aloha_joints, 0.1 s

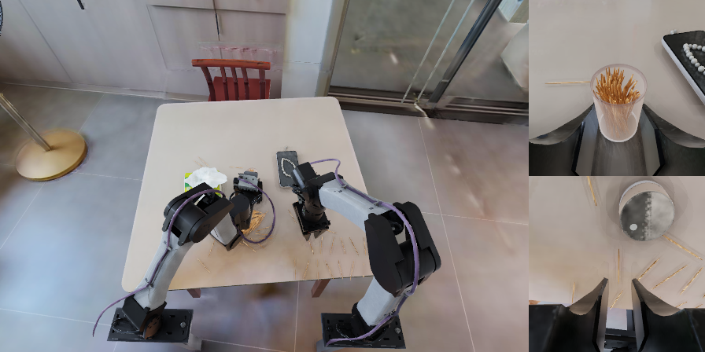R joints 25 100 63 -49 1 10, 252 -156 43, 8 2 -100, 27 -96 0, 24. L joints -38 139 52 87 -30 1, 460 33 26, 99 -13 1, -13 -99 -1, 42. Camera -101 -18 869, 57 1 -82, 2 -100 1
[-0.660, 2.418, 0.916, 1.511, -0.523, 0.021, 0.48, 0.440, 1.740, 1.103, -0.855, 0.013, 0.167, 0.28]

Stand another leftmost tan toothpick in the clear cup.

[-0.660, 2.418, 0.916, 1.511, -0.523, 0.021, 0.38, 0.440, 1.779, 1.076, -0.784, 0.012, 0.167, 0.28]
